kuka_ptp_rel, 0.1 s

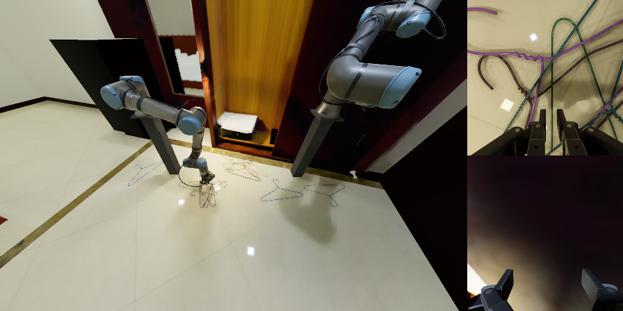R joints -130 -17 -136 -70 132 -26, 149 -709 1064, 86 14 -49, 12 -99 -8, 87. L joints -187 -199 -86 15 92 30, -172 262 36, 0 -1 -100, -80 60 -1, 17. Camera -891 -8 1075, 73 2 -68, 3 -100 0

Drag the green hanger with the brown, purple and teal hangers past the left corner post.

L: PTP_REL {A1 -0.01, A2 -0.03, A3 0.09, A4 -0.06, A5 0.00, A6 -0.01}
L: GRIP(17.6)
